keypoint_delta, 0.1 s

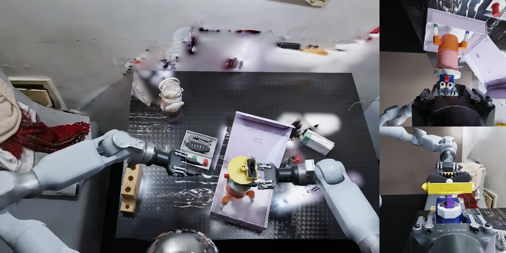R 197 1102 417, -98 21 5, 5 0 100, 48. L 47 1070 429, 90 43 -9, 6 8 100, 34. Camera 1344, 1 87 49, 100 -1 0

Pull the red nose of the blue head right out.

R500509499503502542499503456 L516505497500500495501501504
